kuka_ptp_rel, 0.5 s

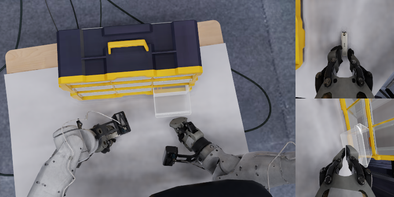R joints -46 -53 -26 -83 -93 49 15, 323 -73 55, 76 53 -38, 57 -24 79, 1. L joints 78 -63 -54 -85 82 -44 -41, 307 147 25, 10 -38 -92, -97 -25 0, 16. Camera 222 32 1275, 15 -2 -99, -15 -99 0

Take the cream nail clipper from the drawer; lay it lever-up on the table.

R: PTP_REL {A1 -4.92, A2 0.09, A3 6.68, A4 1.26, A5 -5.44, A6 -1.69, A7 2.08}
R: GRIP(0.0)
L: PTP_REL {A1 -2.61, A2 1.50, A3 4.65, A4 2.55, A5 -1.05, A6 2.90, A7 2.84}
L: GRIP(0.0)
